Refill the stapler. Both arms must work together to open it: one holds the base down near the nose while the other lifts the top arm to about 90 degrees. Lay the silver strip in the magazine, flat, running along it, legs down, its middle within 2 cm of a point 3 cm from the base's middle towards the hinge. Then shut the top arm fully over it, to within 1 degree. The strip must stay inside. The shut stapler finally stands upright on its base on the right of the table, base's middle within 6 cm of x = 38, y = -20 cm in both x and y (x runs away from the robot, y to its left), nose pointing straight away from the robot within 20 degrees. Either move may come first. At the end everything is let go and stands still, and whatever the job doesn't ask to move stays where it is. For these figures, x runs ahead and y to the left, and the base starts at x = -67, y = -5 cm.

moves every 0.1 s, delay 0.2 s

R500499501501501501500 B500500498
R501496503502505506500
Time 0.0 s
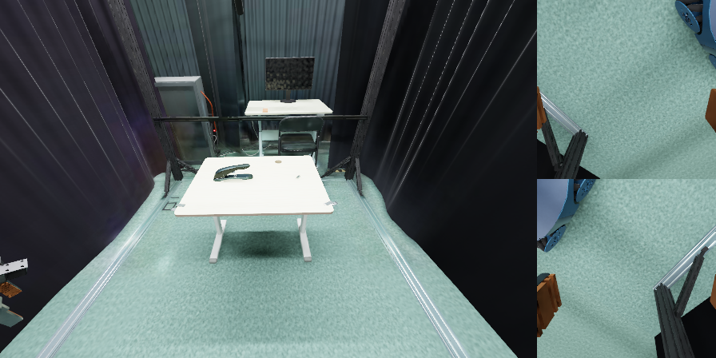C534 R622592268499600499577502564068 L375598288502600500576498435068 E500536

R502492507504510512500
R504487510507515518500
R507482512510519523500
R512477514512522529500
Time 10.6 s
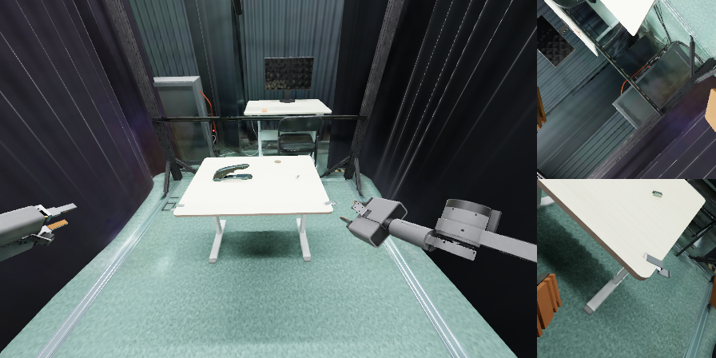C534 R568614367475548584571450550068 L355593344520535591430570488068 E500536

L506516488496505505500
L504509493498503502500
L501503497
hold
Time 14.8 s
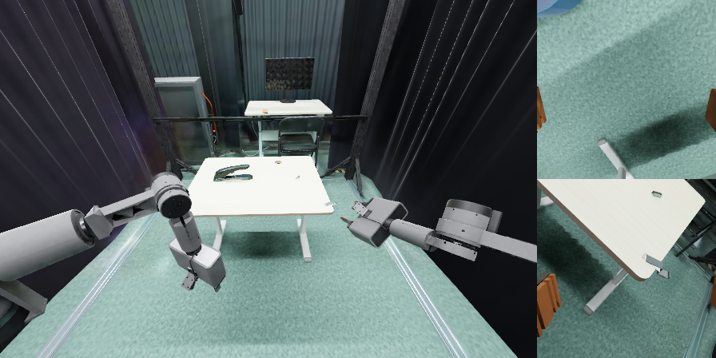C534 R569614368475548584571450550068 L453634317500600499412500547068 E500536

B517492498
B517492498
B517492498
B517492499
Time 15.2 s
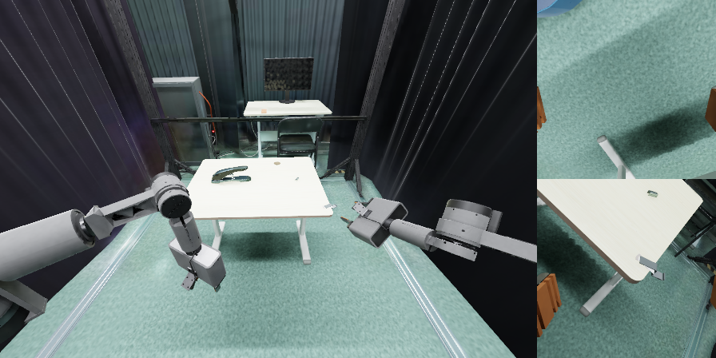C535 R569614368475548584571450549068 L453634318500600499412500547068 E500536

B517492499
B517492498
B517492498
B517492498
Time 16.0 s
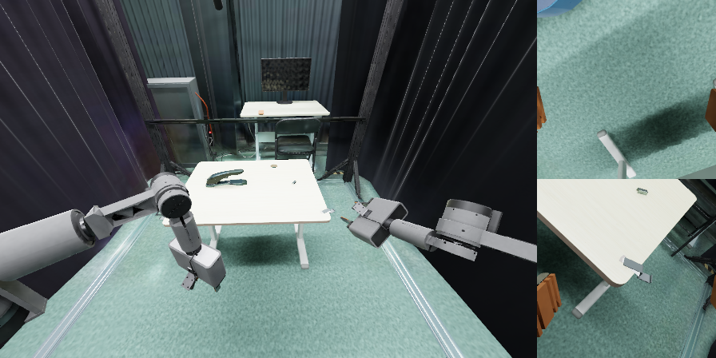C534 R571614368475548584571450549068 L455634317500600499412500547068 E500536

B517492499
B517492499
B517492498
B517492498
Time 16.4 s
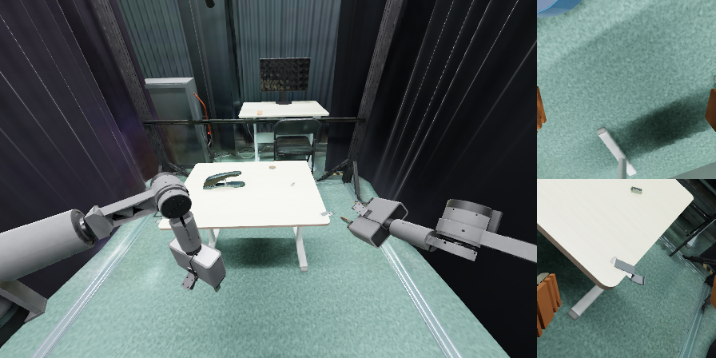C534 R569615364475548584571450549068 L453635313500600499412500547068 E500536

B517492498
B517492498
B517492498
B517493498
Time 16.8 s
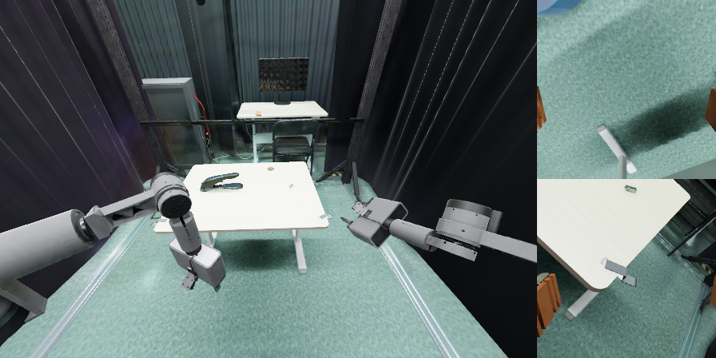C534 R569612366474548584571450550068 L454632315500600499411500546068 E500536

B517493499
B517492499
B517492499
B517492498
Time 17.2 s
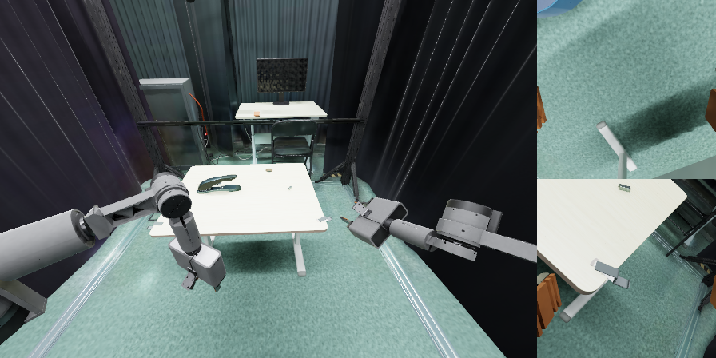C534 R566614366475548584571450550068 L450634315500600499412500547068 E500536

B517492498
B517492498
B517492498
B517492498
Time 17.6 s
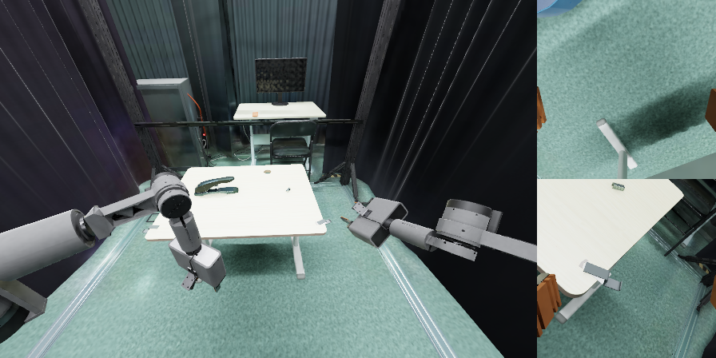C535 R573613369474548584570450551068 L458633316500600499411500545068 E500536

B518492499
B518492499
B518492498
B517492498
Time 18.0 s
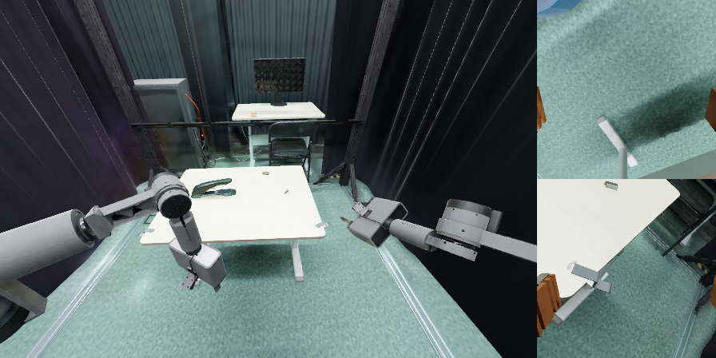C534 R572617371474548584571450550068 L456637319500600499411500546068 E500536

B517492498
B517492498
B517492499
B517492499
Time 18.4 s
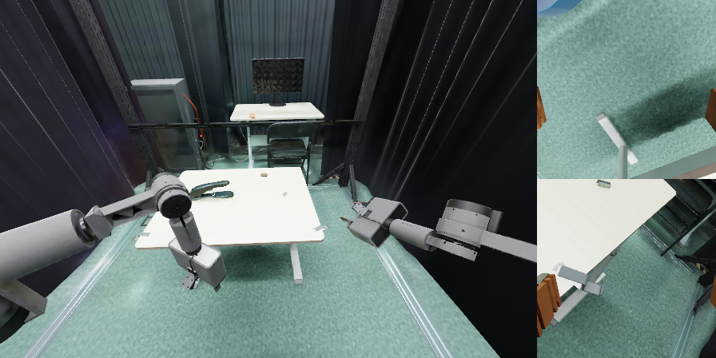C535 R570616370474548584571450550068 L454636318500600499411500546068 E500536

B517492499
B517493498
B517493498
B517492498
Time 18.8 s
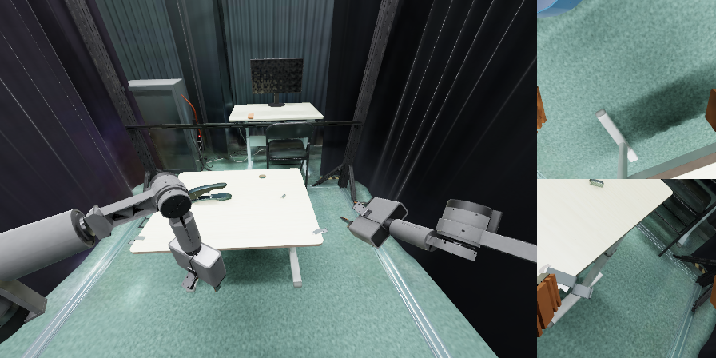C534 R570615368475548584571450550068 L455635318500600499412500547068 E500536

B517492498
B517492498
B517492498
B517492499
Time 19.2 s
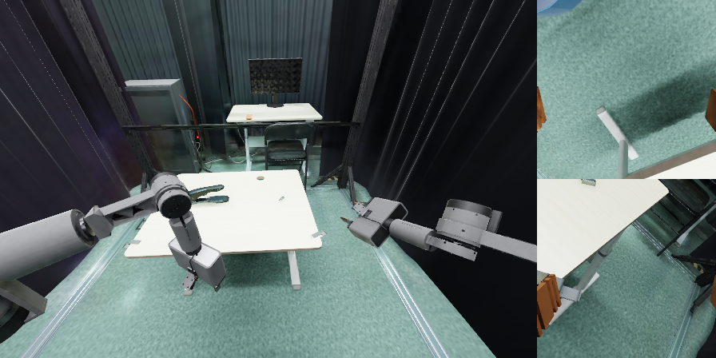C534 R568614365476548584572450549068 L452634315500600499412500548068 E500536

B517492499
B518492498
B518492498
B518492498
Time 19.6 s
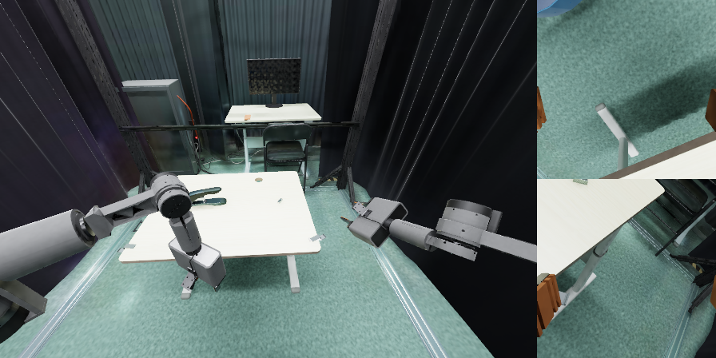C535 R570616366475548584571450550068 L455636315500600499412500547068 E500536

B517492498
B517492499
B517492499
B517492499
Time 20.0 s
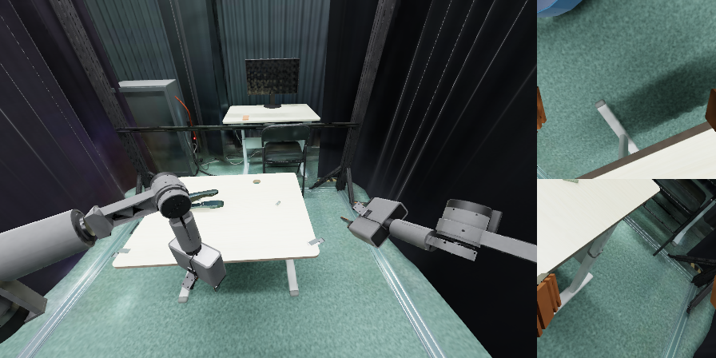C535 R572620365476548584572450549068 L456640316500600499412500548068 E500536

B517492498
B517492498
B517492498
B517493498
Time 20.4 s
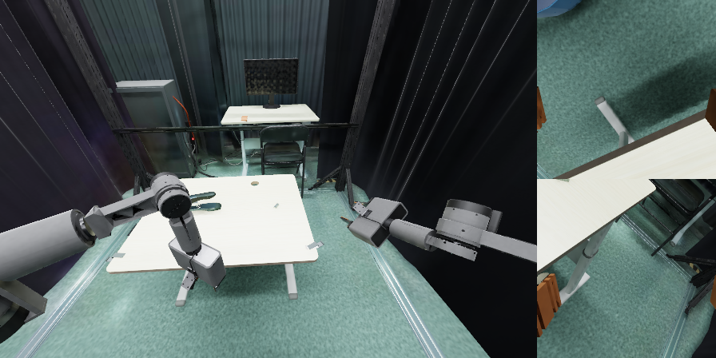C534 R568616368475548584571450550068 L453636316500600499411500546068 E500536

B517493498
B517492499
B517492499
B517492499
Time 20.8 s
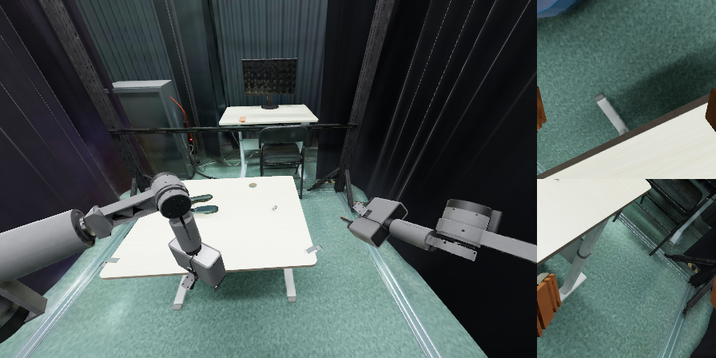C535 R569616365474548584571450550068 L453636314500600499411500546068 E500536

B518492498
B517492498
B517492498
B517492498
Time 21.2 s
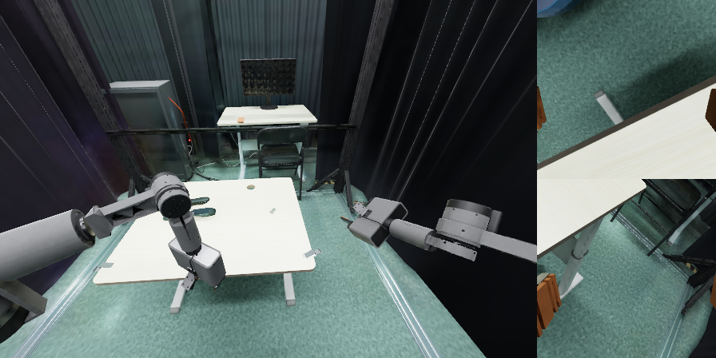C535 R569616370474548584571450550068 L454636318500600499411500546068 E500536

B517492498
B517492499
B518492499
B518492499
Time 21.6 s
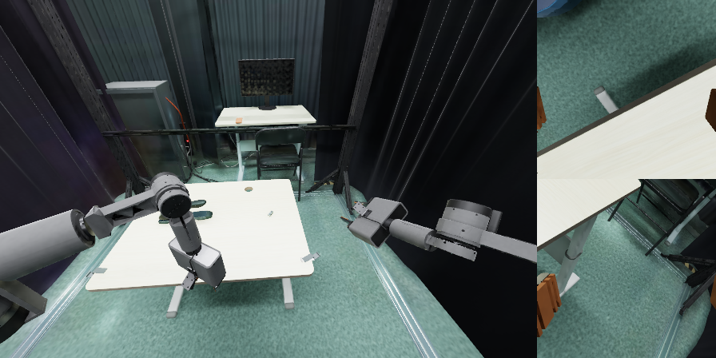C535 R570617367475548584571450549068 L454637317500600499412500547068 E500536

B518492498
B517492498
B517492498
B517493498
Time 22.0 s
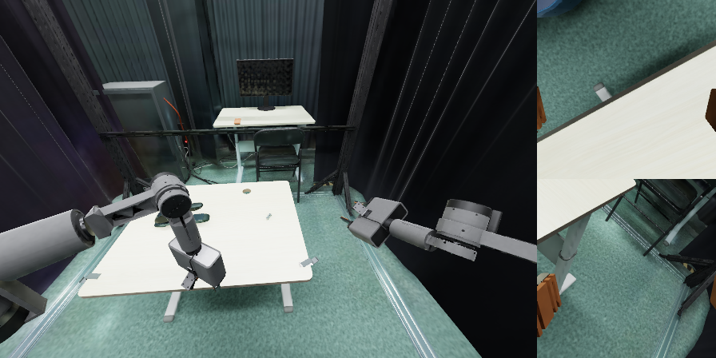C535 R569617367475548584571450550068 L453637316500600499412500547068 E500536

B517493498
B517493498
B517492499
B517492499
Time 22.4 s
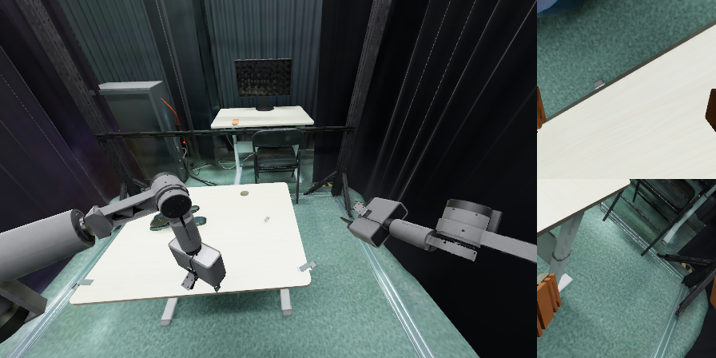C535 R568616368473548583570450551068 L453636314500600499411500545068 E500536

B517492499
B517492498
B517492498
B517492498
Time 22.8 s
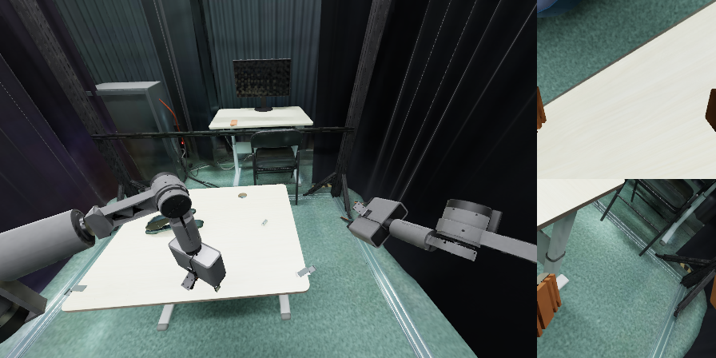C535 R566616366474548584571450550068 L451636315500600499411500546068 E500536

B517492498
B518492498
B518492498
B518492499
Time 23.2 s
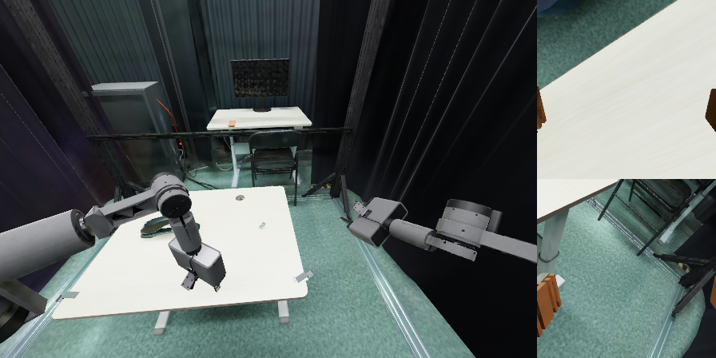C534 R569615368475548584571450550068 L453635318500600499412500547068 E500536

B517492499
B517492499
B517492498
B517492498
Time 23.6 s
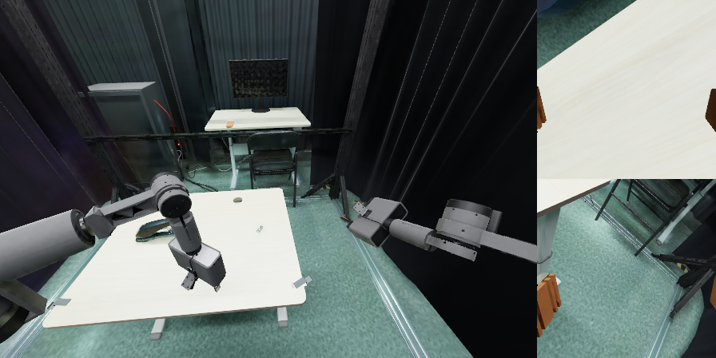C535 R568616368474548584570450551068 L453636315500600499411500546068 E500536

B517492498
B517492498
B517492499
B517493499
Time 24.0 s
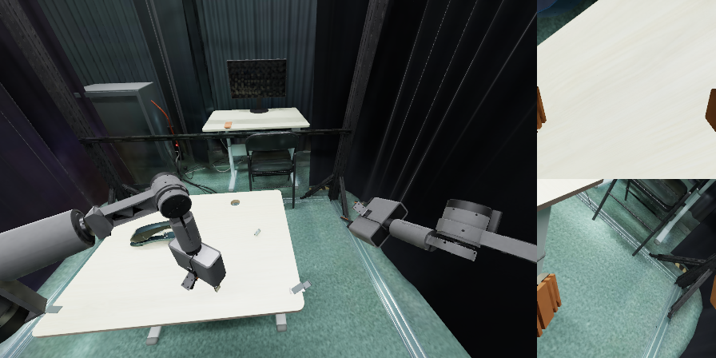C535 R571617369474548584571450550068 L455637317500600499411500546068 E500536

B517493498
B517492498
B517492498
B518492498
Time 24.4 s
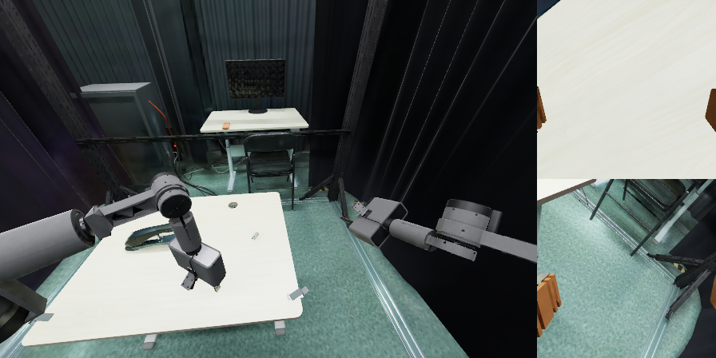C535 R569617368474548584571450550068 L453637316500600499411500546068 E500536

B518492498
B518492499
B517492499
B517492498
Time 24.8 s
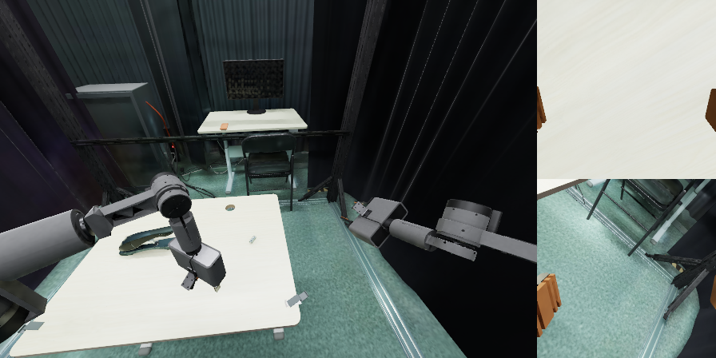C534 R570616368474548584571450550068 L455636316500600499411500546068 E500536

B517492498
B517492498
B517492498
B517492499
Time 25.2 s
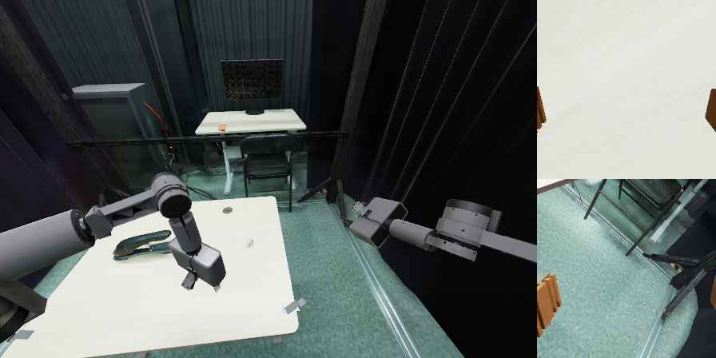C535 R571620366475548584571450549068 L455640316500600499412500547068 E500536

B517493499
B517493499
B517493498
B517492498
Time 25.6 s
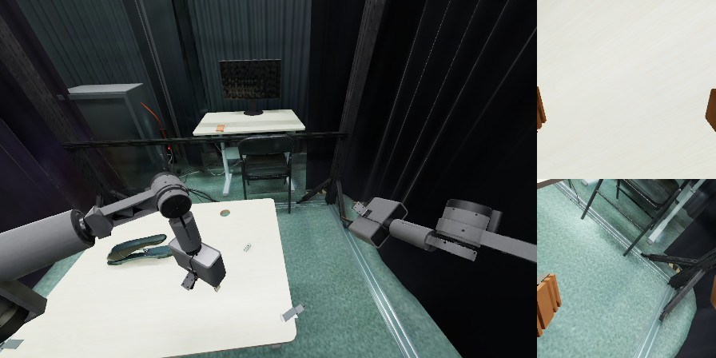C534 R570613368474548584571450550068 L455633316500600499411500546068 E500536

B517492498
B518492498
B518492498
B518492499
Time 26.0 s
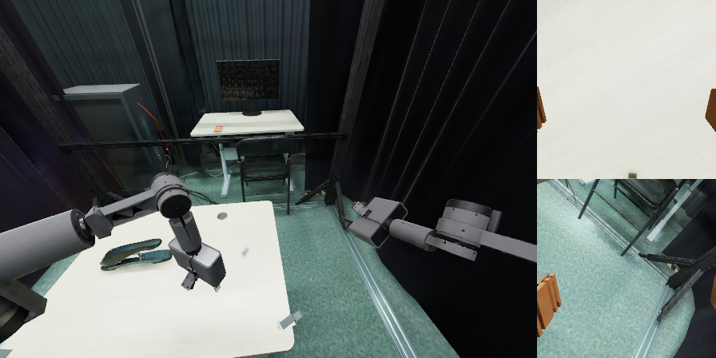C535 R569616367475548584571450549068 L453636317500600499412500547068 E500536

B517492499
B517492498
B517492498
B517492498
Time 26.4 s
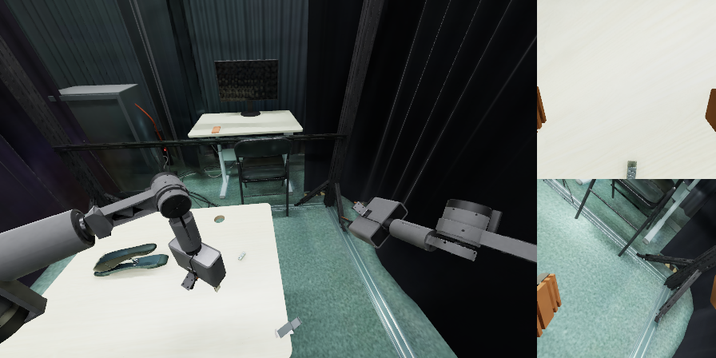C535 R571619367474548584571450550068 L456639316500600499411500546068 E500536

B517492499
B517492499
B517492498
B517492498
